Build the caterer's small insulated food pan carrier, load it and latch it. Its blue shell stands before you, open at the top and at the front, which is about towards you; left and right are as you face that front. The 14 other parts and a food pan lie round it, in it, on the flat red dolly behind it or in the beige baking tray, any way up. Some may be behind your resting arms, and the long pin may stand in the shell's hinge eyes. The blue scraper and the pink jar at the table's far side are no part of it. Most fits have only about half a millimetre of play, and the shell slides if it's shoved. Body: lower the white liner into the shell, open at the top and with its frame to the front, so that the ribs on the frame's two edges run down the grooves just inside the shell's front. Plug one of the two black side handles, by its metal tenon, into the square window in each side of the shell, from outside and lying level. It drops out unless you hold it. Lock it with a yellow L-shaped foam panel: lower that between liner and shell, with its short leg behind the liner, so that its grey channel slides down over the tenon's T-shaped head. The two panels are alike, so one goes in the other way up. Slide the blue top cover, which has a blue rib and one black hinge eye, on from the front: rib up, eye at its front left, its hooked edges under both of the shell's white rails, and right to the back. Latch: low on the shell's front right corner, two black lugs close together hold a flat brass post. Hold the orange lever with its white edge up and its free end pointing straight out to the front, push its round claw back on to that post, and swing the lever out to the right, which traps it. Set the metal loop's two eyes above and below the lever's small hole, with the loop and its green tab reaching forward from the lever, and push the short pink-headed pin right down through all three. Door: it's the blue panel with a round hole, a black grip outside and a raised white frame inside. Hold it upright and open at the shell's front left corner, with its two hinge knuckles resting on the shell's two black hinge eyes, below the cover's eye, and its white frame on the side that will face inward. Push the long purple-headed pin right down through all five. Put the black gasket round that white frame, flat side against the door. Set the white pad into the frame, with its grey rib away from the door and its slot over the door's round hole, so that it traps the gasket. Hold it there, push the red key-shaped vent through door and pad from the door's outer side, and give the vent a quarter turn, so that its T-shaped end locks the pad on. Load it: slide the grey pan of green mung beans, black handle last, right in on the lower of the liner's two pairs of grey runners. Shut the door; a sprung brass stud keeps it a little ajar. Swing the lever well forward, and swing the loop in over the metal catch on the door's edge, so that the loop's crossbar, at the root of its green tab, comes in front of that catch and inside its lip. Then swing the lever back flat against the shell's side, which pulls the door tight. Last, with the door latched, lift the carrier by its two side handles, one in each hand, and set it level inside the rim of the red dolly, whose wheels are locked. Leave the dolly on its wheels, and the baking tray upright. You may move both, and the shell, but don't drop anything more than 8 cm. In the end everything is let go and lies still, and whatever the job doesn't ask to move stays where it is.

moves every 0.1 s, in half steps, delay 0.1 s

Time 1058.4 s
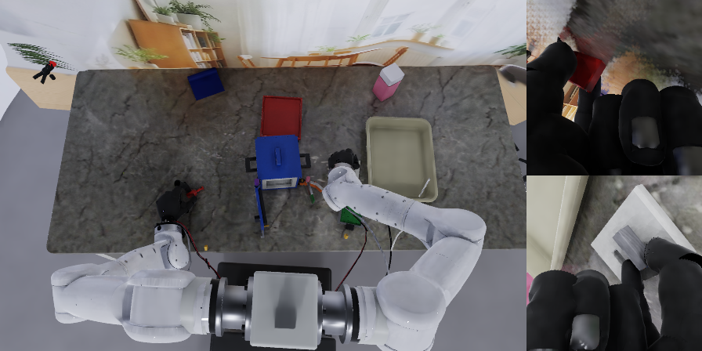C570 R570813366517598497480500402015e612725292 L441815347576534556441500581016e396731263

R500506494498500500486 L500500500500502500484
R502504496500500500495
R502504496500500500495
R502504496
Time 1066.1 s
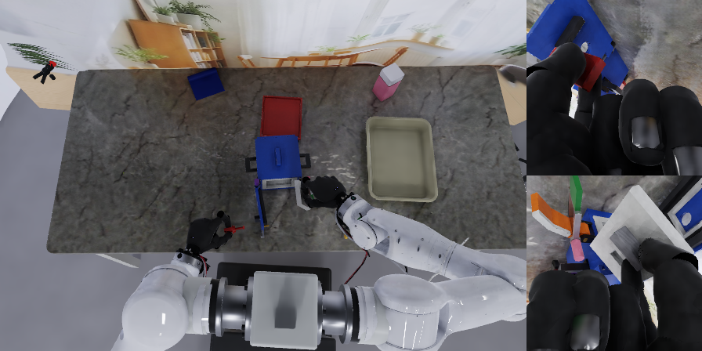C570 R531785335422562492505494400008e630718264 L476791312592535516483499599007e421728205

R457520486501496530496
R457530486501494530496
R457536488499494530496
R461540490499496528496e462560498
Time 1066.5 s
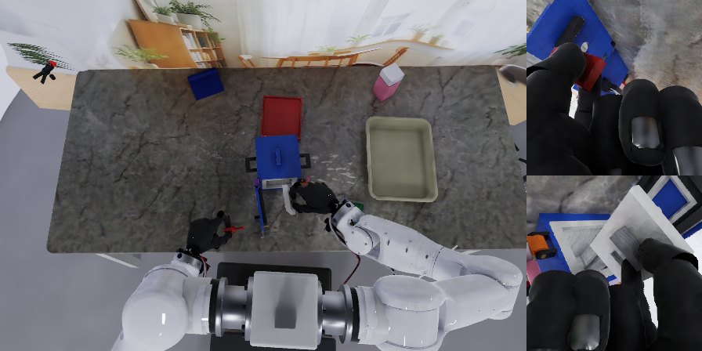C570 R522789332410543489511496401008e625727265 L476791312592535516483499599007e421728205

R465536490501496522496e462554496
R474530493501498518496
R486516501500500510496
R488512501500500508496
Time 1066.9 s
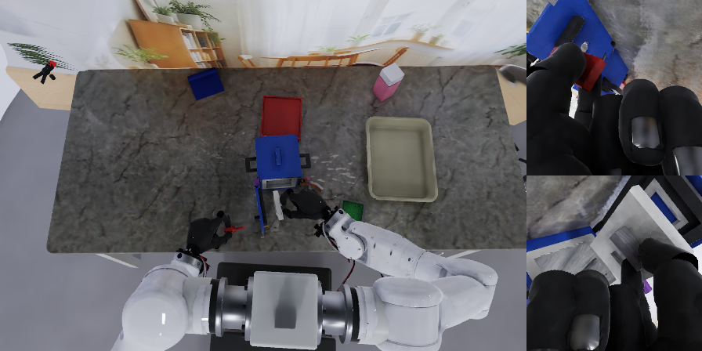C570 R516795330405529486514498401008e619736265 L476791312592535517483499599007e421729205

R486510499501498512496
R484514497500498510496
R488512499500498508496
R488508499500498508496
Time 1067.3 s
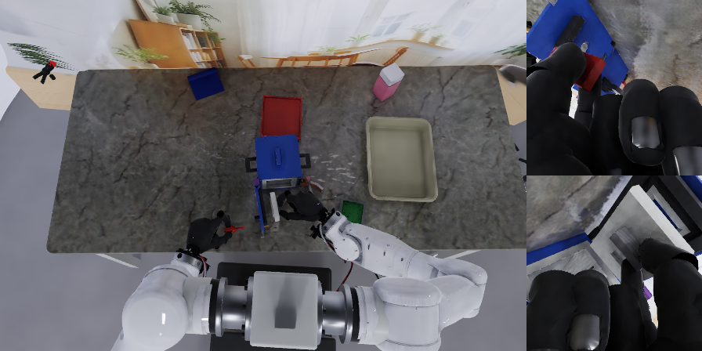C570 R513798329404522485515499401008e615740266 L476791312592534517483499599007e421729205

R490508498502500506496
R488508499502500508496
R490508498500498506496
R496504500
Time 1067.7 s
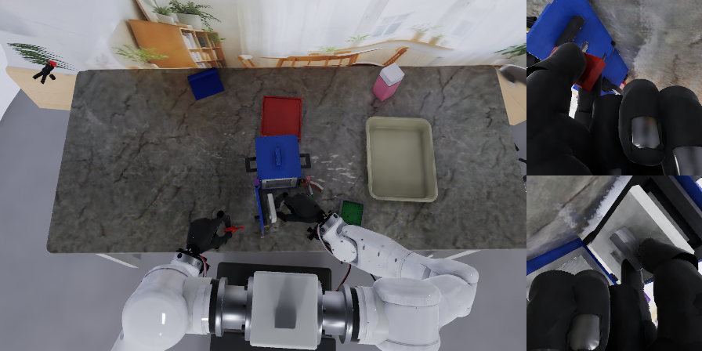C570 R511800329403517484516500401008e612742266 L476791312592534517483499599007e421729205

hold
R498496502
R498496502
R498496502
R498496502
R498496502
hold
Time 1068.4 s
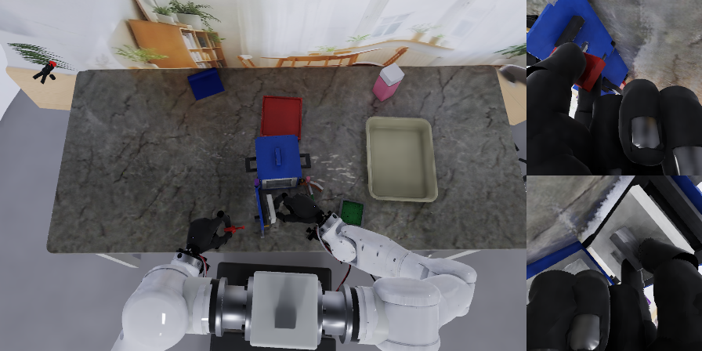C570 R511800329403516484516500401008e611743267 L476791312592534517483499599007e422729205

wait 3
R492498498498502498496 L507516524
R482498497496504496496 L514530549
R486496497 L512524541
R490498494 L512522539
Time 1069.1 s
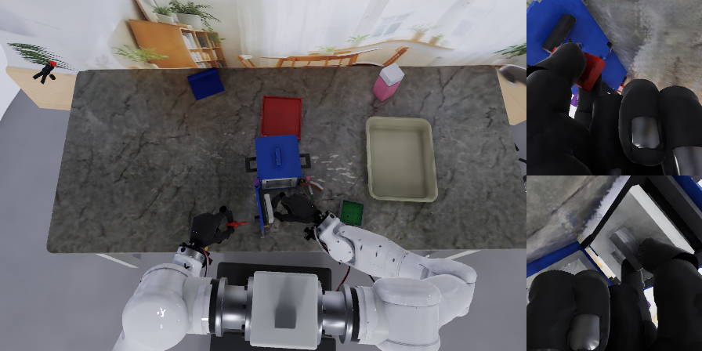C570 R509800329403518485515499401008e611743266 L478794318592535516483499599007e423734209

R492500496 L514528541
R492500496498502500496 L514524541500502500496
R494500496 L512520533
R496500496 L509516528
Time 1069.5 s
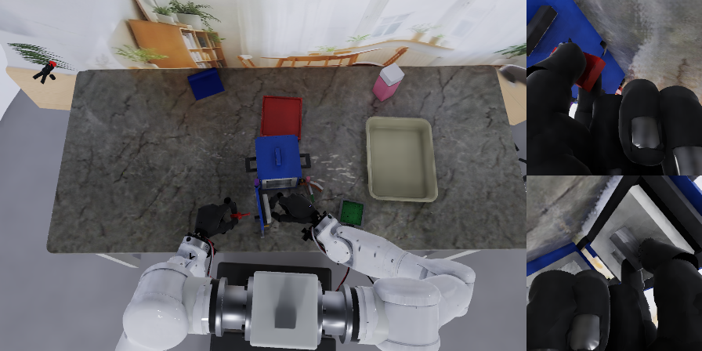C570 R507799328403518486514498401008e611743266 L480799325592535516483499599007e425741215

L509514522
L507512518
R498502498 L507510514
L507508512
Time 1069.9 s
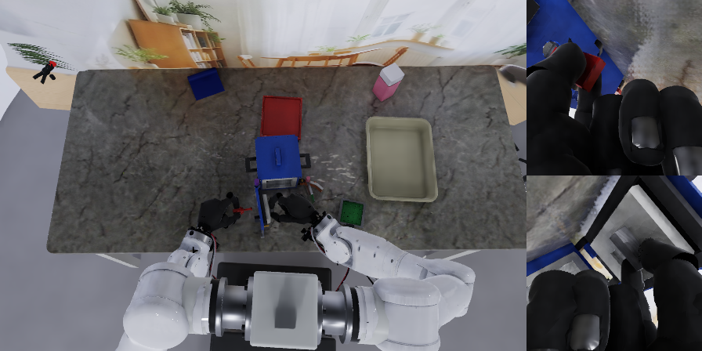C570 R507799328403518486514498401008e611743266 L482801330593534516484499599007e426745219

L504510510
L504510510
R496502500 L504506506
R494502498
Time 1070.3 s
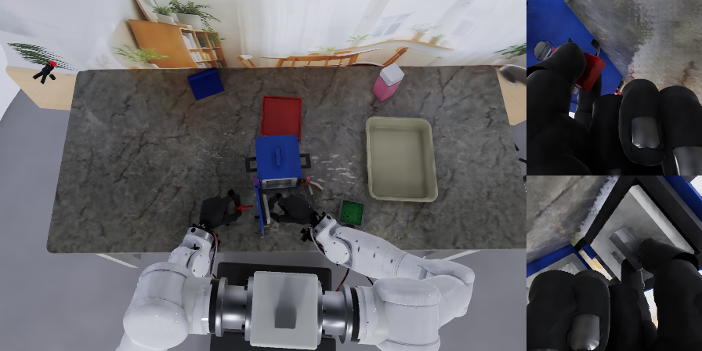C570 R506799328403518486514498401008e611744266 L483802332593534516484499599007e427747221

R496500498
hold
hold
hold
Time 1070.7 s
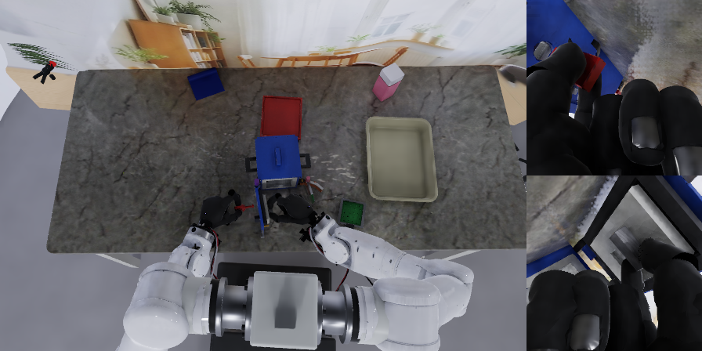C570 R506799328403518486514498401008e610744266 L483802332593534516484499599007e427747221

hold
L510500502500502498496
L520500503
L522498503
L518498503
L514498503
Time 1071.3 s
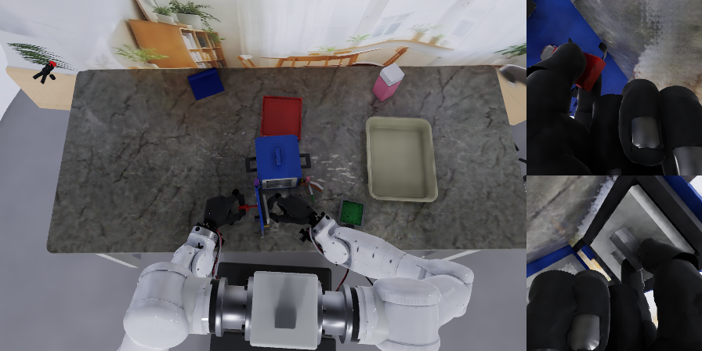C570 R506799328403518486514498401008e610744266 L486803332593534515485499599007e429748222

L514496505
L512498503
L512498503
L512498503
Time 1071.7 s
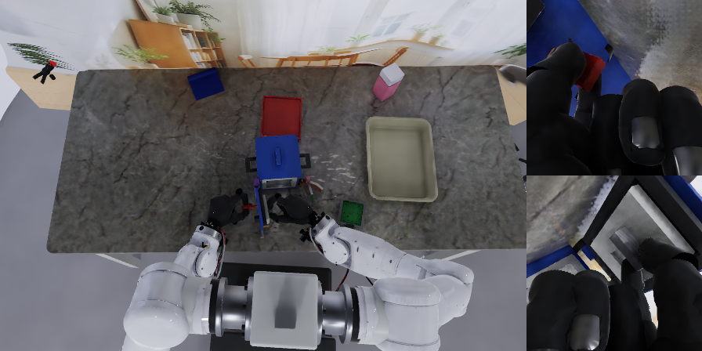C570 R506799328403518486514498401008e610744266 L489803333593534515485499599007e430749222

L516498503
L514498503
L514498503
L510500504
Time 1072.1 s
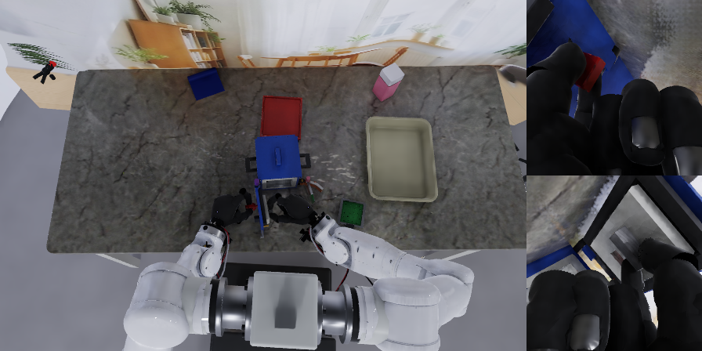C570 R506799328403518486514498401008e610744266 L492803333593534515485499599007e431750222

L506500504
L506500504
L506498504
L506498504
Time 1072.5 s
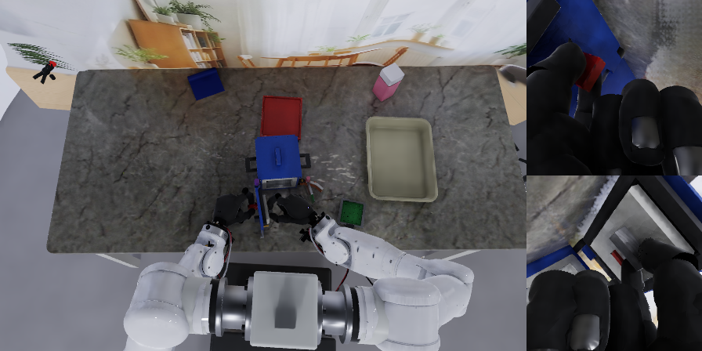C570 R506799328403518486514498401008e610744266 L493803334593534515485499599007e432750223

L506498504
L504498502
hold
hold
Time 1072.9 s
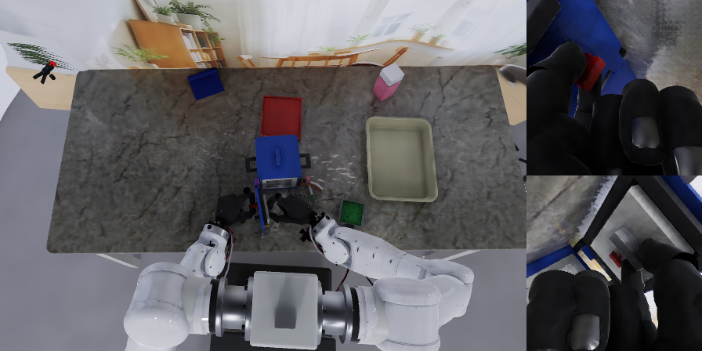C570 R506799328403518486514498401008e610744266 L494803334593534515485499599007e433751223

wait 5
L500498502490500498496
L498498502480500497496
L498498502472500493496
L498498502466500494496
L498498502464502494496
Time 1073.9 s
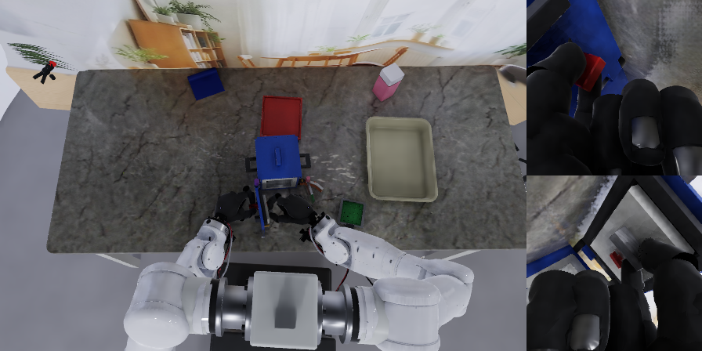C570 R506799328403518486514498401008e610744266 L494803334594533509485517597007e433751224

L498498504464502494496
L498498504466502494496
L498498504466500494496
L498498502464500494496
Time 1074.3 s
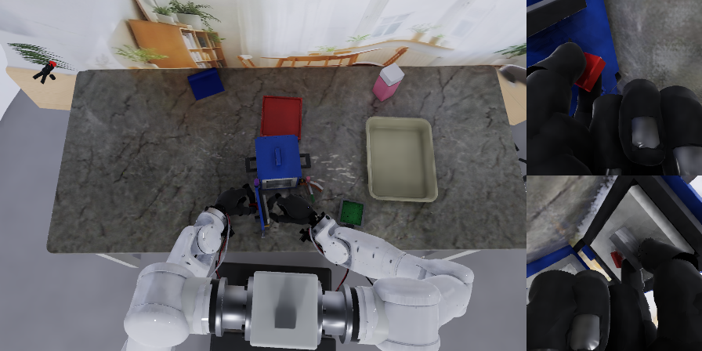C570 R506799328403518486514498401008e610744266 L494803334596529500487543589007e432753229

L498500502464502494496
L498500504466502494496
L498500504466500494496
L500500502464500494496
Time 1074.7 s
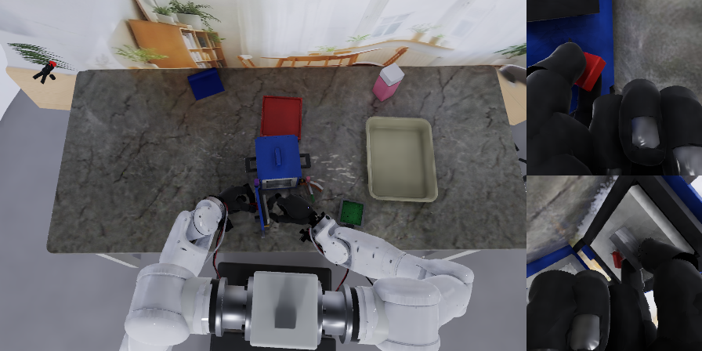C570 R506799328403518486514498401008e610744266 L494803334597524493489566574007e432756237

L500500502464502494496
L500500502464502494496
L500500502464502492496
L500500502464502492496
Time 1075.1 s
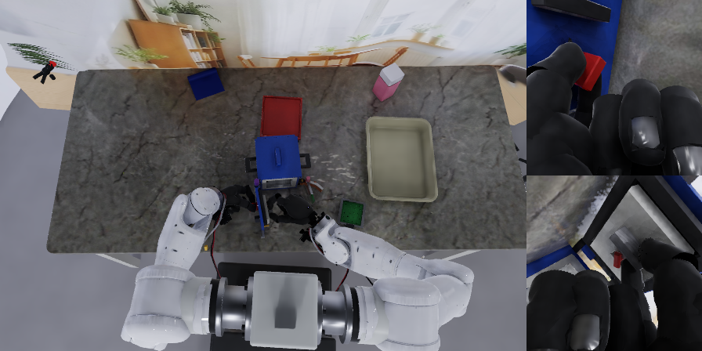C570 R506799328403518486514498401008e610744266 L494804335598516487493584553007e431758247

L500502502464500494496
L500502502464500494496
L500500502464502492496
L500500502464502492496
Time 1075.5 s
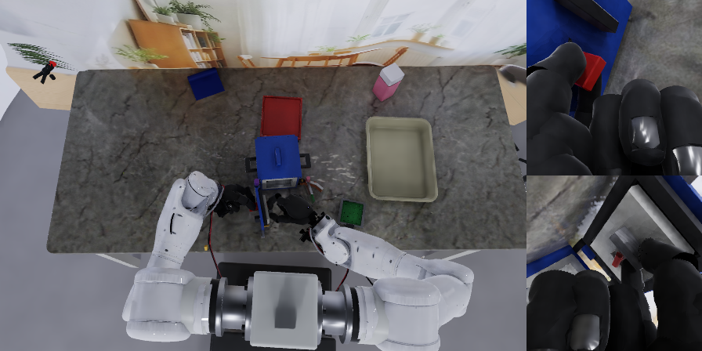C570 R506799328403518486514498401008e610744266 L494804335598507484498596529007e430758258

L500500502462500494496
L500500502462500494496
L500500502464502492496
L500500502480502495496
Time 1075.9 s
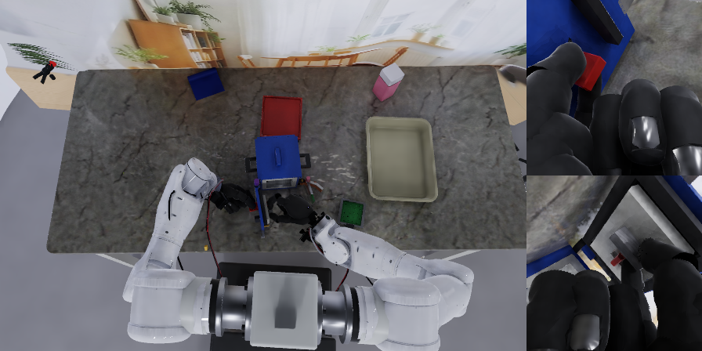C570 R506799328403518486514498401008e610744266 L494804335598498482503600502007e430756269

L500500502494500498496
hold
hold
hold
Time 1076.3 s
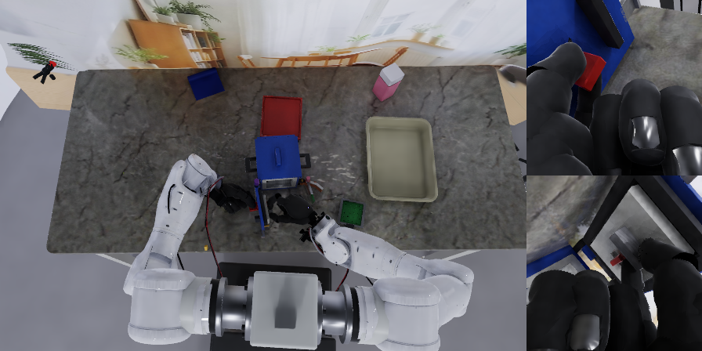C570 R506799328403518486514498401008e610744266 L494804335598495482504600496007e430756272

R500500500502500500515
R500500500502500500515
R500502500500500500508
hold
hold
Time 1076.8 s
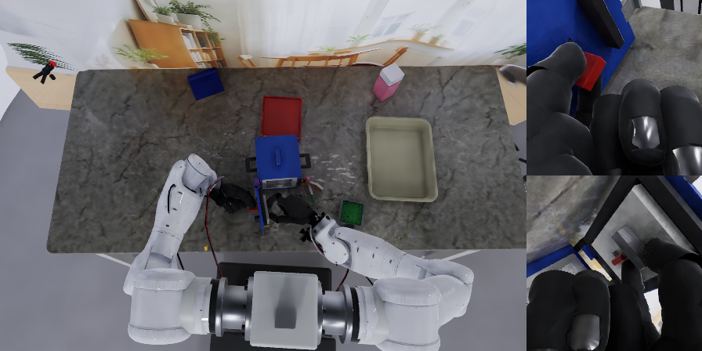C570 R506800328403518486514498401015e611744266 L494804335598495482504600496007e430756273

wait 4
R514482503
R528466507
R527472511
R527476513 L494500500500512500496
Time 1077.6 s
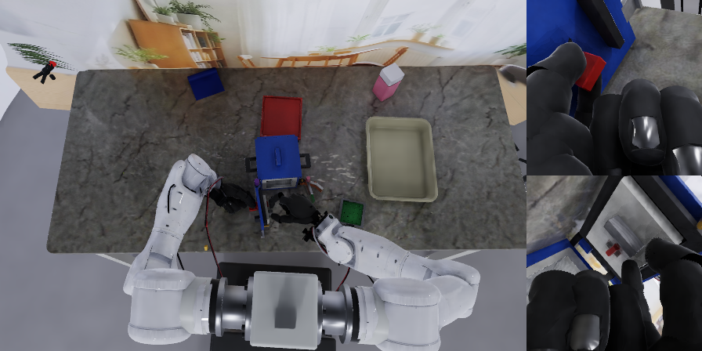C570 R508796328403518485515498401016e613741266 L494804335598495482504600496007e430755273

R526474509 L490500500500520500496e478478543
R527472511 L488500503500520502496e476474547
R518482509 L490502502502516504496
R510492510 L488500505502522502496
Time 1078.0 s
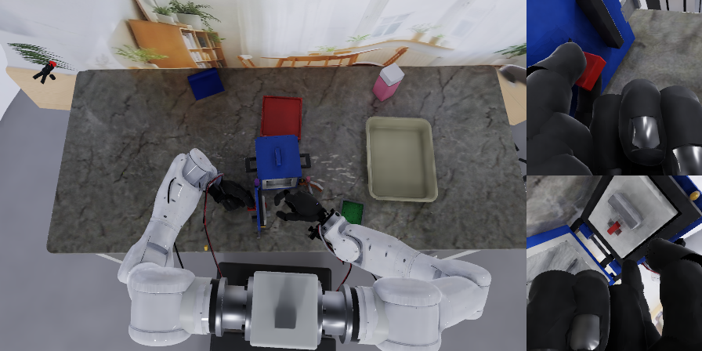C570 R512791328403518485515498401016e617738265 L493804335596495472504600495007e427752280

R508498508 L484500505500532500496
R506500508 L484502509500534500496e501466570
R506500508 L486502509500532502496e503462566
R506500508 L484502507500522504496
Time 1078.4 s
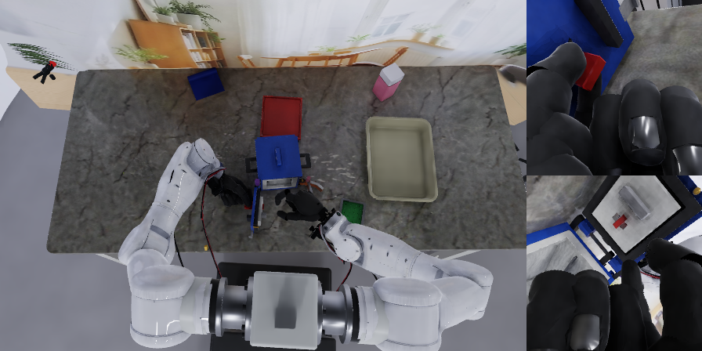C570 R512791328403518485515498401016e617738265 L491804336588494452504600495007e428748290

R506500508 L488500509500522502496
R506500508 L488500509500528502496
R504500506 L490500508500522502496e514470545
L494500506500508502496e499480524
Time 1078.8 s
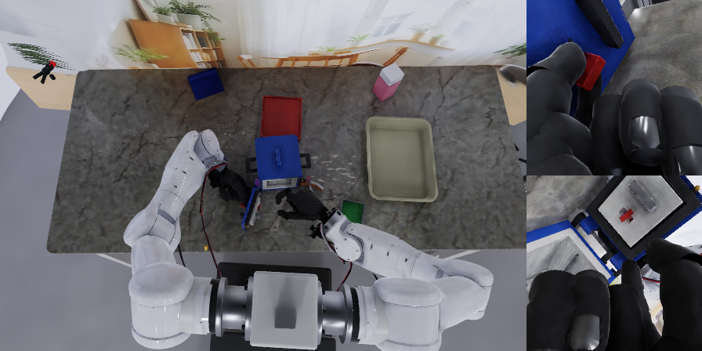C570 R513791329403518486514498401016e618737265 L489804337578494438503600494007e432743298

L490502504
L494500502
L496500502
L496502502
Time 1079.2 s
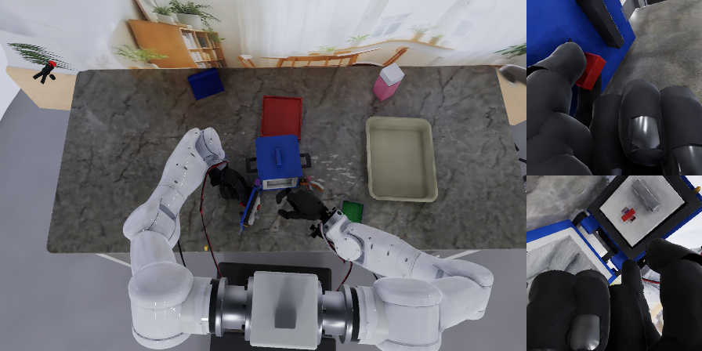C570 R513791329403518486514498401016e618737265 L488804337577495436502600494007e432741301

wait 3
L498500500500500500515
L500500500500500500515
L500500500500500500508
hold
hold
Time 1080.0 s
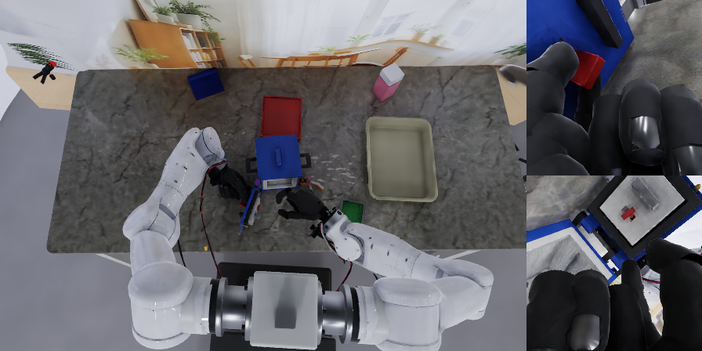C570 R513791329403518486514498401016e618737265 L488804338577495436502600495015e432741301

hold
R506498504494508508523 L493492518
R510494510489514517523 L486484539
R510496506487516521510 L484480551
